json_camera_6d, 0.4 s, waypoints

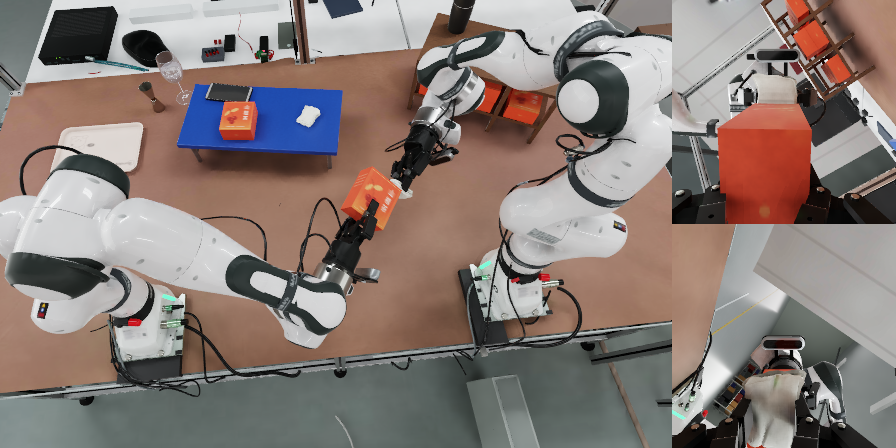R 161 -93 970, -43 86 -28, 46 -5 -88, 37. L 76 -43 923, 43 -84 32, -47 9 88, 50. Camera 1136, -2 -43 -90
{"right": {"position": [0.161, -0.093, 0.970], "rotation": [0.772, 0.513, 0.375, 0.464, -0.053, -0.884], "gripper": 0.037}, "left": {"position": [0.076, -0.043, 0.923], "rotation": [0.768, 0.530, 0.358, -0.472, 0.091, 0.877], "gripper": 0.050}}

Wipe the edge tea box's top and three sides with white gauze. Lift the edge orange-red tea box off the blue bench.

{"right": {"position": [0.165, -0.137, 0.985], "rotation": [0.779, 0.404, 0.480, 0.504, 0.053, -0.862], "gripper": 0.000}, "left": {"position": [0.057, -0.055, 0.937], "rotation": [0.842, 0.497, 0.212, -0.347, 0.196, 0.917], "gripper": 0.011}}
